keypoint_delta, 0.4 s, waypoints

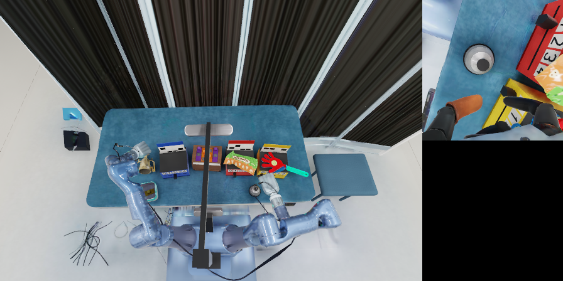R 263 1240 373, -10 97 24, -37 -26 89, 25, tips 3 102 110, -8 124 134, -13 79 74, -29 84 66, -47 88 59. L -452 1257 542, -42 89 -19, 56 42 72, 93, tips 2 78 134, 12 163 134, 23 76 91, 36 81 75, 55 88 71. Camera 1383, -2 89 46, 100 2 0

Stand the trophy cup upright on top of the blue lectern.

R500500500502501496499499504t500500499i500499500 L494541517486502495498481476t500499500i500501500
